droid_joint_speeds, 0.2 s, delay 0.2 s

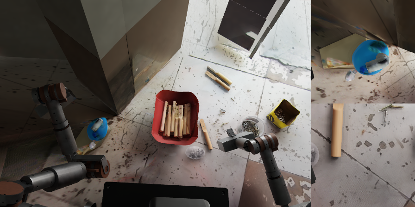R joints -96 76 87 -116 13 86 1, 392 -298 173, 35 8 -93, 35 -94 5, 72. L joints -114 -107 73 -118 24 120 -26, 451 452 334, 24 0 -97, 64 -75 15, 72. Camera 35 48 1477, 37 1 -93, 5 -100 1

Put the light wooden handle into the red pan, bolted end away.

[0.02, 0.22, -0.17, 0.50, -0.26, -0.48, 0.11, 0.01, 0.00, 0.00, 0.00, 0.00, 0.00, 0.00, 0.00, 0.00]
